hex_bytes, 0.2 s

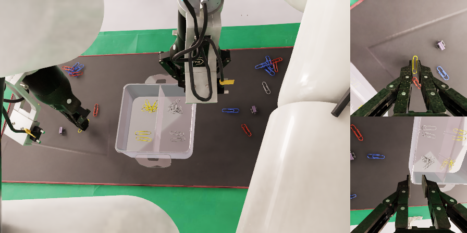R -104 780 439, -19 98 2, -98 -19 -4, 19. L -334 840 405, 0 100 -1, -84 0 55, 7. Camera 865, -15 89 43, 99 17 0

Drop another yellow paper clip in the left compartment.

7D76B07EE874807757CB97B97AF70782F7E77DBFFF
